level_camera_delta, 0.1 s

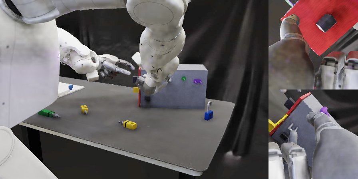R 50 230 936, -35 0 94, 0 -100 0, 33, tips -45 -78 197, -41 -118 196, -23 -77 97, -3 -80 91, 15 -86 82. L -25 262 1097, 81 55 -19, 17 9 98, 97, tips -57 47 199, -60 162 196, -20 77 100, 0 78 93, 19 82 85. Camera 397, 0 29 96, 100 0 0

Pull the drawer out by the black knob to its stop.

R500500500500500500503i500500500 L510507497500500500457t509522501i512472504
